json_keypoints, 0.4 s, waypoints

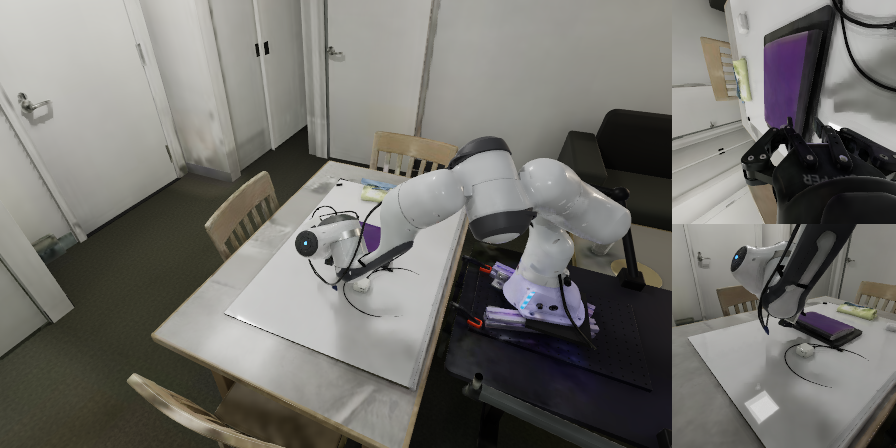R 611 53 70, 6 -77 -63, -4 63 -77, 42. Camera 221 918 884, 34 -72 -61, -91 -42 -1
{"arm": {"points": [603.5, 146.1, 145.5, 612.3, 33.8, 93.7, 609.9, 73.0, 45.6]}}

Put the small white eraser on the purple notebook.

{"arm": {"points": [567.9, 91.3, 215.8, 575.6, -15.4, 152.1, 571.2, 32.8, 105.9]}}
